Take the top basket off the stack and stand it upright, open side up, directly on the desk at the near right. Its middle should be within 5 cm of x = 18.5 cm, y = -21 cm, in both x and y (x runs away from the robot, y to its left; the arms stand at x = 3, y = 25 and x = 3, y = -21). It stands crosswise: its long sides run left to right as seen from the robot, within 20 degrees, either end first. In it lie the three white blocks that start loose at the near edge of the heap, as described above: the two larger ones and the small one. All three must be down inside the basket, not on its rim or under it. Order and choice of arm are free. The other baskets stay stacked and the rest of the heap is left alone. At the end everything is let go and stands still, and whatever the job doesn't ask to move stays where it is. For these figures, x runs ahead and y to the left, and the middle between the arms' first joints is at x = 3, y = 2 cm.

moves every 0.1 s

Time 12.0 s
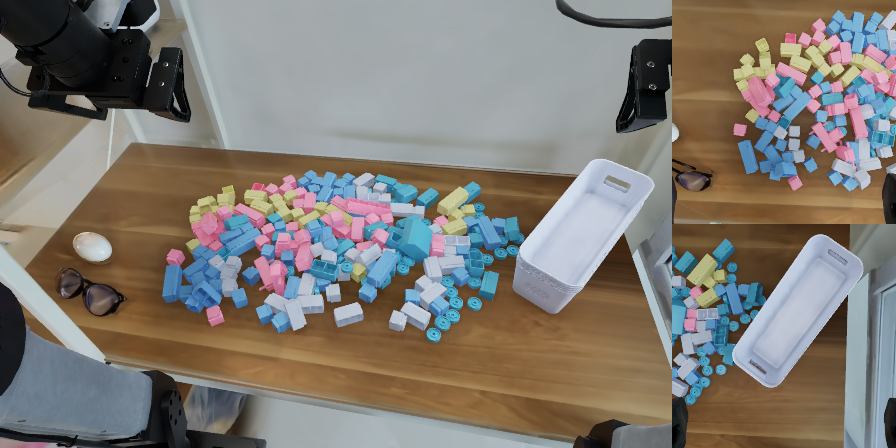C546 R577562329506588547599501486099 L444563349505587549599503484098

R499506505499502500500
R497512510497505499500
R496527524493513498485
R496540535490520498485
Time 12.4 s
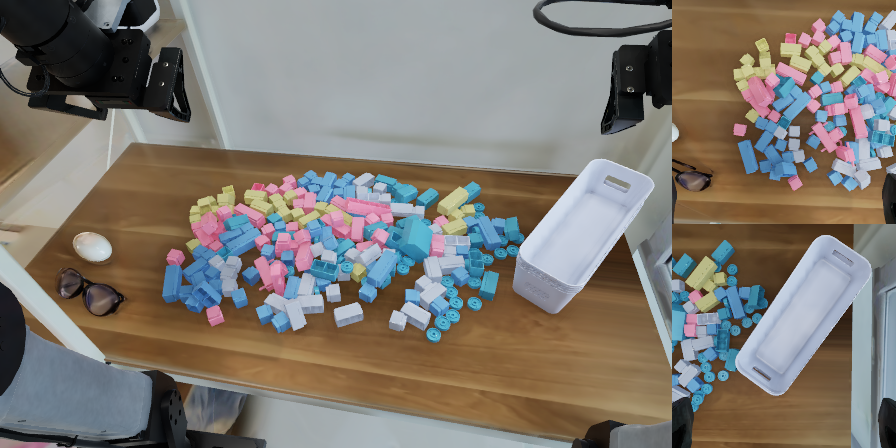C546 R575565333507589546599501484093 L444563349505587548599503484098

R501552544487529497478
R505556547486537496485
R508556548487540495479
R509552549490541494485
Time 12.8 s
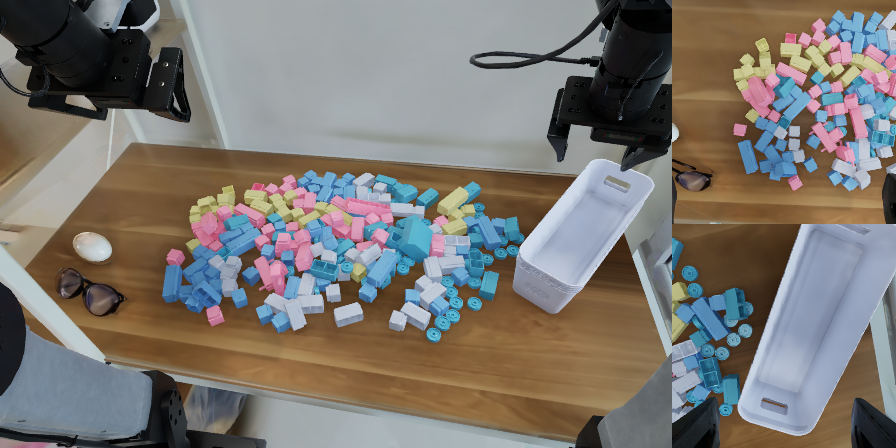C546 R571585348517596522591493459066 L444563349505587548599503484098

R512547541496536493483
R513548531498530494489
R514542518501521495491
R513540510501514496495
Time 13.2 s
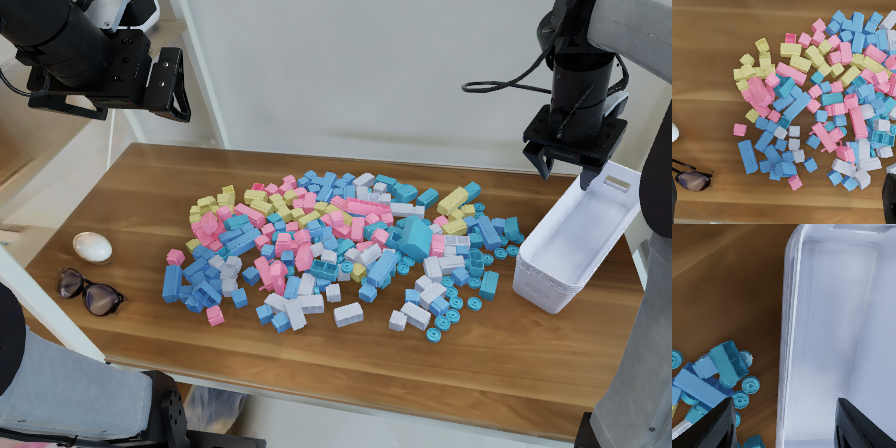C546 R572604361526596509573487433050 L444563349505587548599503484098

R511532503501508496500
R510527502500505497500
R509517501500503497500
R508510499499503497500
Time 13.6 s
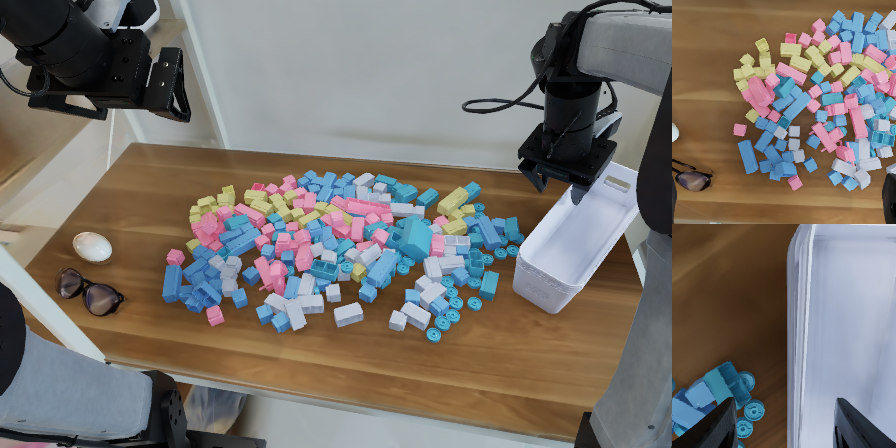C546 R573611362527596510570487430049 L444563349505587548599503484098

R507505499499502498500
R507504500499502498500
R506504500499502498500
R506504500499502498500
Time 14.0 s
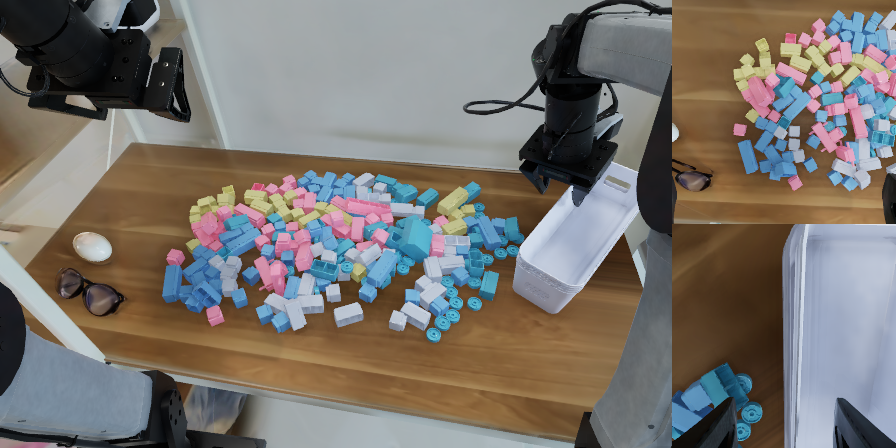C546 R573612362528596509570486430049 L444563349505587548599503484098

R505503500
R504501500
R502500500
hold
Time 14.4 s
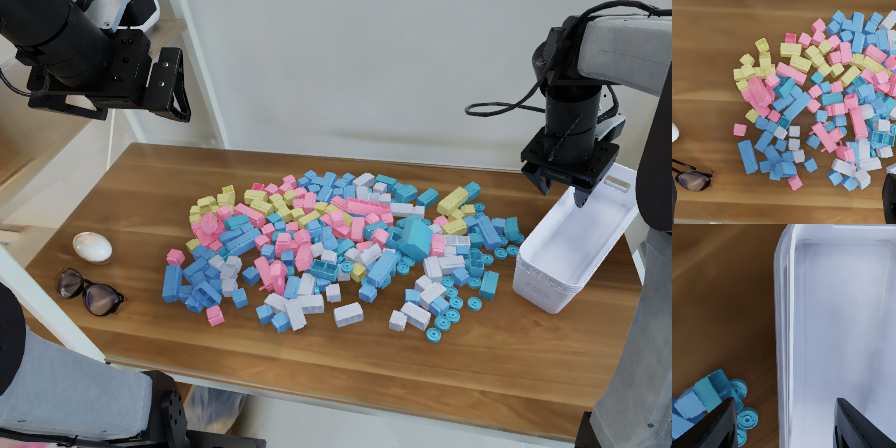C546 R574612362529595508569485429049 L444563349505587548599503484098

hold
hold
R501501499499500499472
R502502499499500499472
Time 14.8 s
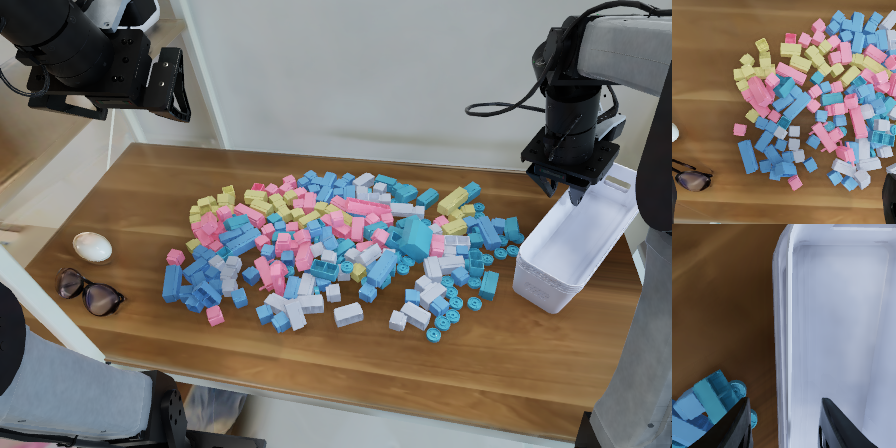C546 R575613362530595508568485429029 L444563349505587548599503484098

R502501498498500499466
R502500498499500499477
R501493500500500499494
R501487502
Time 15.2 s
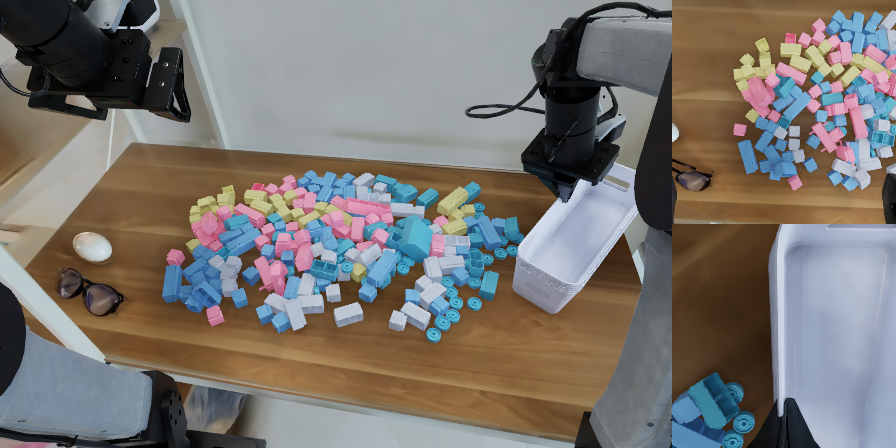C546 R575613362530595507568484429002 L444563349505587548599503484098

R502477506501500501500
R504468511502500502500
R504463512501500505500
R501464510499499508500
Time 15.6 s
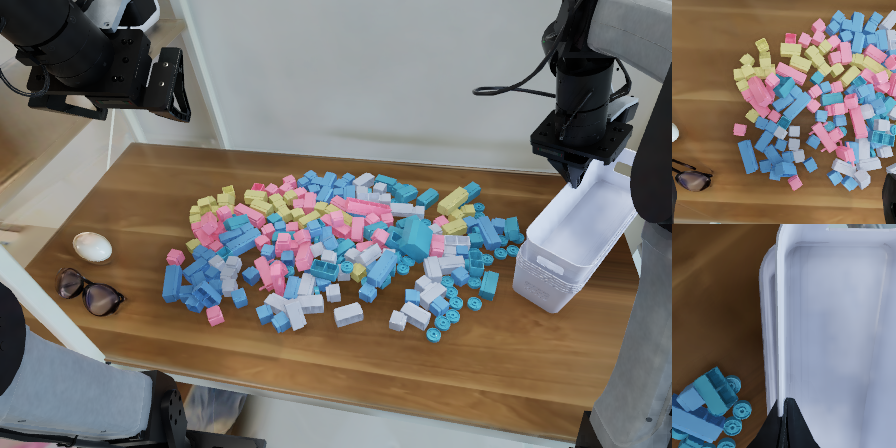C546 R577605363529596503567482428002 L444563349505587548599503484098

R497469504496498510500
R493474499495496511500
R492483500497496509500
R493489504501497506500
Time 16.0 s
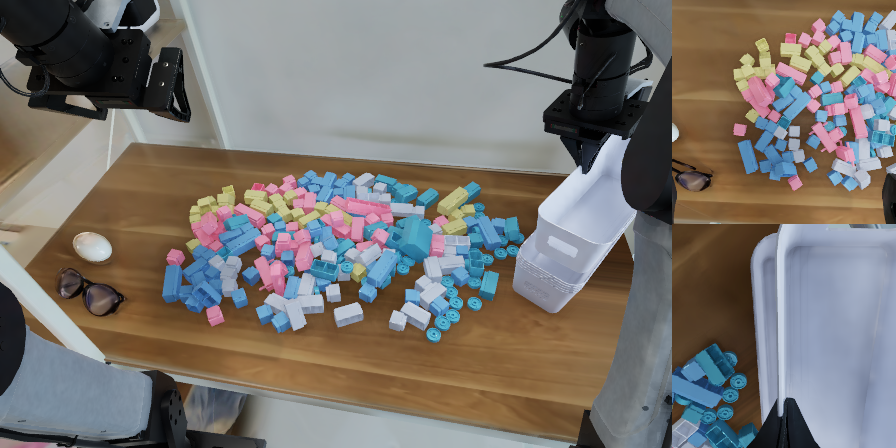C546 R577598362522597496568482429002 L444563349505587548599503484098

R493493504502497504500
R494493502502497503500
R495493502502498503500
R495493502502498503500
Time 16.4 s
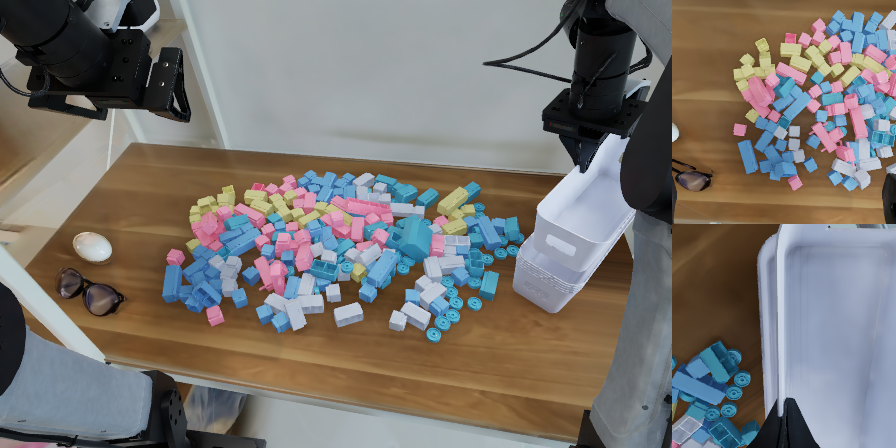C546 R576598362520598497569484430002 L444563349505587548599503484098

R496493502502498502500
R497495501
R498496500
R499497500
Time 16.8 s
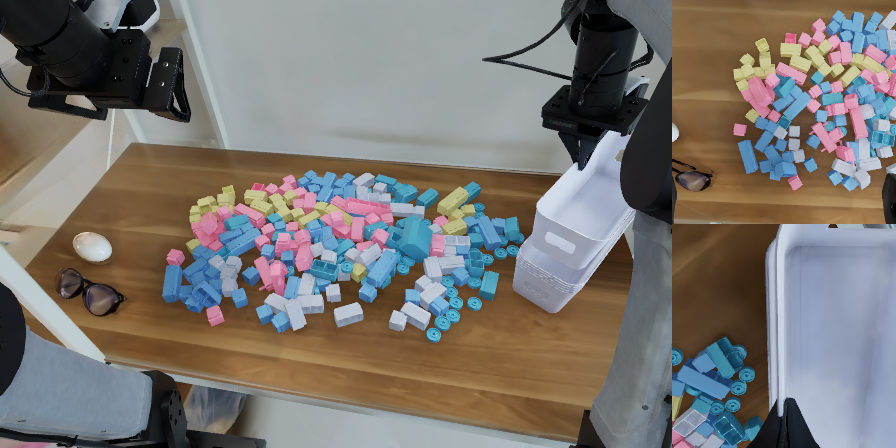C546 R576597363518598498570485431002 L444563349505587548599503484098

R499497500
R500497500
R500497500
R500497500
R500498500
R500498500
R500498500
R500498500
R500498500
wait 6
R500499492500503500500
R498499485500506500500
R494501465499514500500
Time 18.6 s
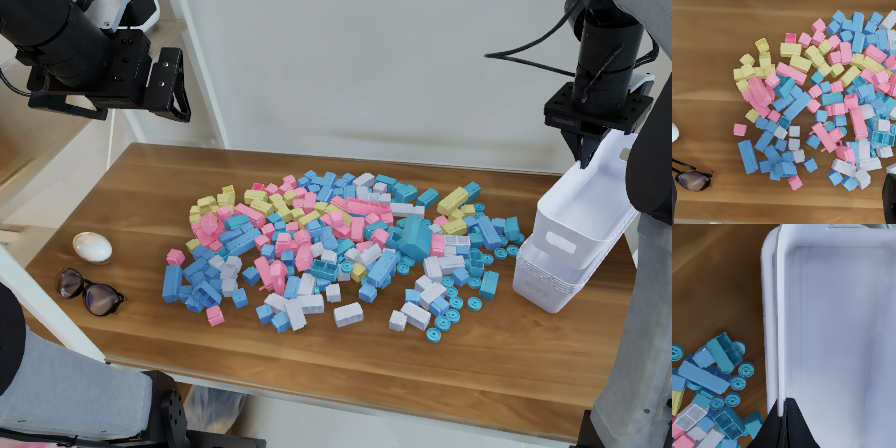C546 R575595360518598498569486429002 L444563349505587548599503484098

R491505449497522500500
R490508438498531500500
R489508434499536500500
R488509431499540500500
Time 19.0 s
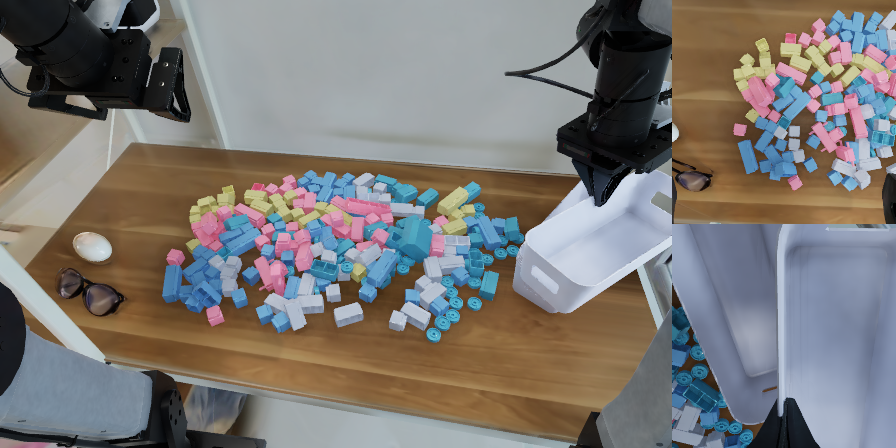C546 R571594340517598492546485413002 L444563349505587548599503484098

R487510431500543500500
R486514433499543500500
R486517435499542501500
R489530448497535501500
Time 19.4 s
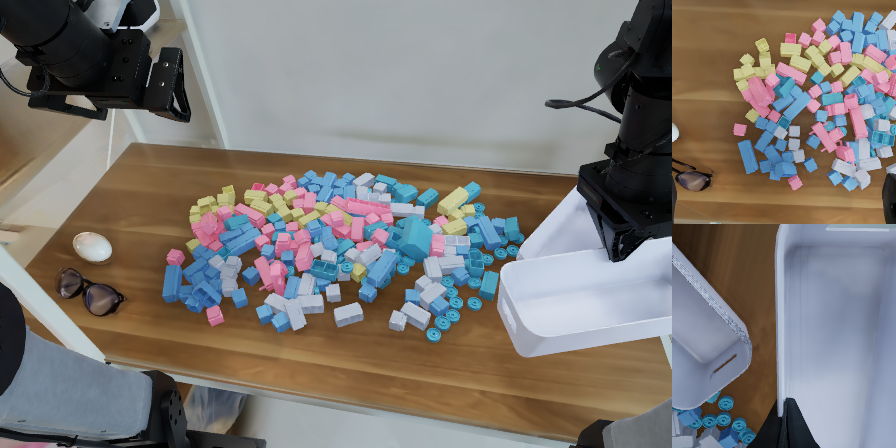C546 R566595321515598489509488401002 L444563349505587548599503484098

R491541459495529502500
R494555476494520502500
R496563487494513502500
R498557492494508502500
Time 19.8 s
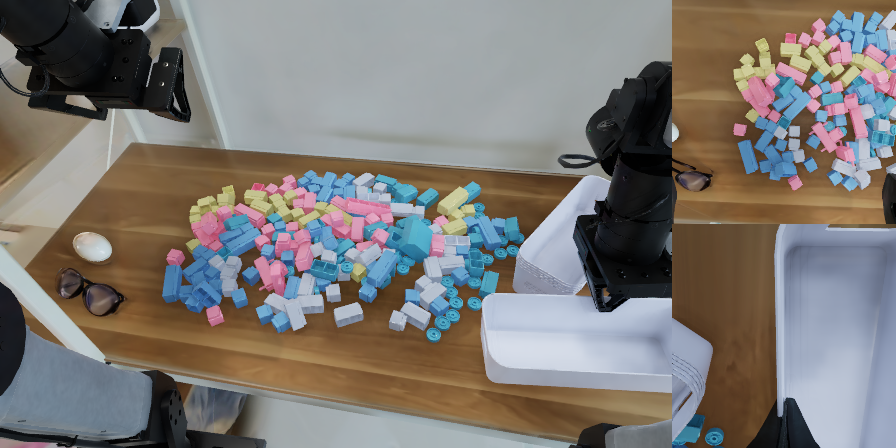C546 R564609316512599488491489401002 L444563349505587548599503484098

R498549492493505502500
R499540494494503502500
R499534493495502502500
R498525491494502502500
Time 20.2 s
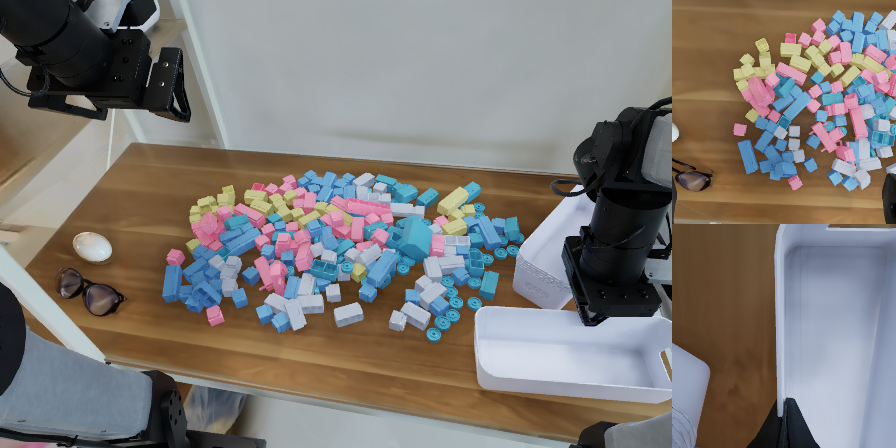C546 R565618318512599489489490401002 L444563349505587548599503484098

R498519489493502502500
R498516490494502502500
R498515490494502502500
R498515490494502502500
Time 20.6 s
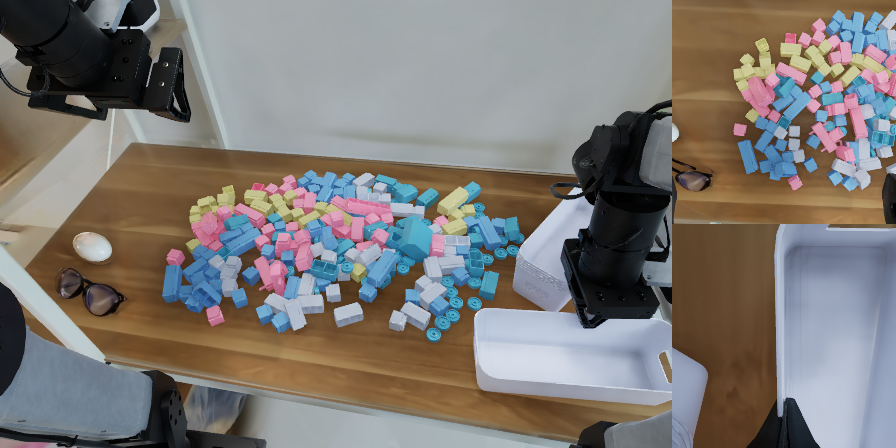C546 R565619318512599488489489401002 L444563349505587548599503484098

R498515490494502502500
R498511492495501501500
R498506496
R499503498
